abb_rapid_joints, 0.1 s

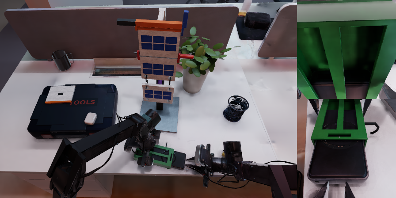R joints 3 99 34 8 -61 -56, 287 -130 21, 18 89 -43, 98 -20 0, 15. L joints -38 119 92 -55 13 -116, 319 15 34, -6 -26 -96, 98 -21 -1, 78. Camera 4 -4 815, 61 6 -79, 5 -100 -3
T_ROB_R: MoveAbsJ [2.7,99.4,33.9,7.9,-60.7,-56.3], vmax, fine, tool0;
T_ROB_R: g_MoveTo 14.7;
T_ROB_L: MoveAbsJ [-37.7,119.0,91.7,-55.4,12.7,-115.6], vmax, fine, tool0;
T_ROB_L: g_MoveTo 78.0;

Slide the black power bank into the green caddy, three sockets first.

T_ROB_R: MoveAbsJ [4.2,99.5,33.9,10.7,-59.3,-53.5], vmax, fine, tool0;
T_ROB_R: g_MoveTo 14.1;
T_ROB_L: g_MoveTo 36.9;
